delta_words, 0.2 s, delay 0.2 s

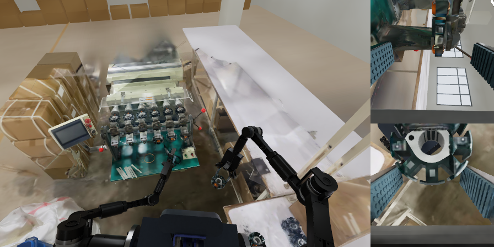R 237 1044 514, -28 91 -30, -73 0 68, 68. L -60 1081 723, 31 2 95, 0 -100 2, 83. Camera 1297, 1 73 68, 100 -1 0

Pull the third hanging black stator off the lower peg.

R right 0 close 41 L left 123 up 9 away 67 tipaway 1 ccw 15 open 1
